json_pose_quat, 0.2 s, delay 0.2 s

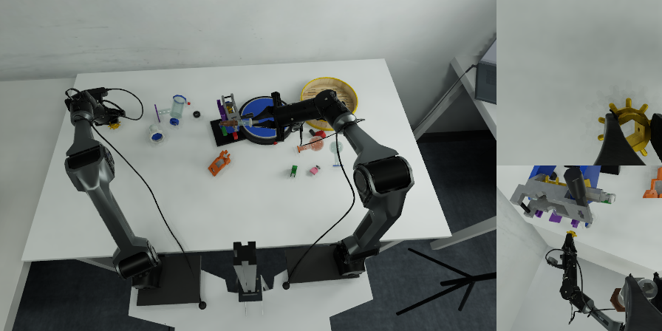R 371 -51 214, 20 82 -53, -93 -2 -38, 14. L 530 480 57, 38 4 -92, 11 -99 1, 27. Camera -144 -4 924, 46 -1 -89, -6 -100 -1
{"right": {"position": [0.371, -0.051, 0.214], "rotation": [0.439, -0.684, 0.546, 0.204], "gripper": 0.014}, "left": {"position": [0.530, 0.480, 0.057], "rotation": [0.008, -0.979, -0.056, -0.195], "gripper": 0.027}}

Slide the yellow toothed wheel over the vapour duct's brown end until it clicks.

{"right": {"gripper": 0.000}, "left": {"position": [0.522, 0.416, 0.072], "rotation": [-0.084, -0.972, -0.100, -0.195], "gripper": 0.014}}
